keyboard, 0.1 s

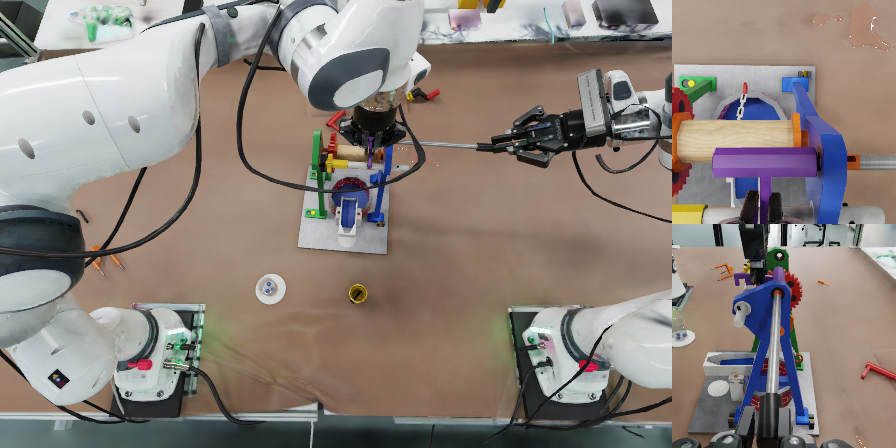R 324 609 385, -87 48 9, 9 -2 100, 16. L 57 615 378, 0 100 1, 100 0 -8, 7. Camera 930, -3 94 33, 100 3 0

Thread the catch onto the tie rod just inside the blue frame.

R> a1 x16 L> x7
